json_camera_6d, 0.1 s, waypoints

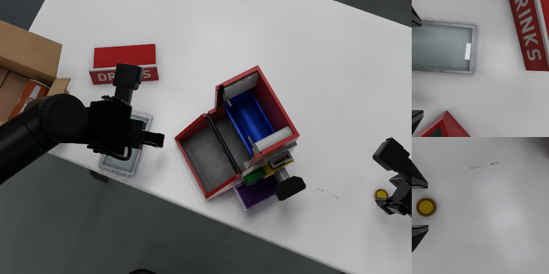R 384 117 1026, -16 12 98, 63 -75 19, 48. L -150 3 1050, 12 12 99, 98 15 -14, 97. Camera 1075, 0 -25 -97
{"right": {"position": [0.384, 0.117, 1.026], "rotation": [-0.758, -0.651, -0.050, 0.632, -0.750, 0.194], "gripper": 0.048}, "left": {"position": [-0.150, 0.003, 1.050], "rotation": [0.159, -0.983, 0.095, 0.980, 0.145, -0.139], "gripper": 0.097}}

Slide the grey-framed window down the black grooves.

{"right": {"position": [0.384, 0.116, 1.026], "rotation": [-0.756, -0.653, -0.051, 0.634, -0.749, 0.194], "gripper": 0.047}, "left": {"position": [-0.162, 0.001, 1.056], "rotation": [0.207, -0.967, 0.146, 0.975, 0.191, -0.115], "gripper": 0.098}}
